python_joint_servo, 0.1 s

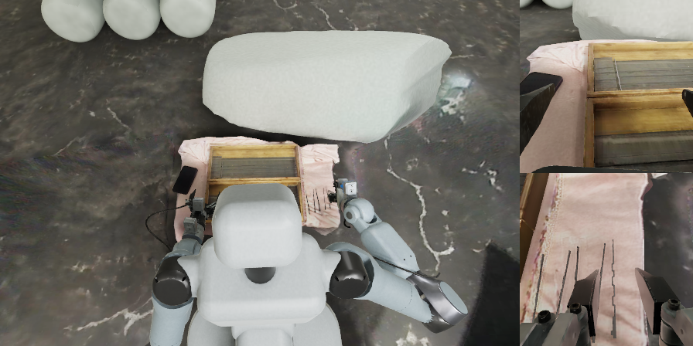R joints -89 34 33 124 72 -40 28, 425 -321 322, 65 7 -75, 8 -100 -2, 32. L joints 102 -74 -32 -128 -14 14 0, 419 212 385, 95 -14 -27, -14 -99 2, 101. Camera -169 -9 1533, 50 0 -87, -3 -100 -2
right.servo_j([-1.547, 0.594, 0.574, 2.167, 1.260, -0.701, 0.488])
right.gripper.move(0.032)
left.servo_j([1.775, -1.290, -0.567, -2.242, -0.253, 0.239, 0.008])
left.gripper.move(0.101)

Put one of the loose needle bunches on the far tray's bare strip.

right.servo_j([-1.449, 0.549, 0.479, 2.148, 1.373, -0.730, 0.588])
right.gripper.move(0.027)
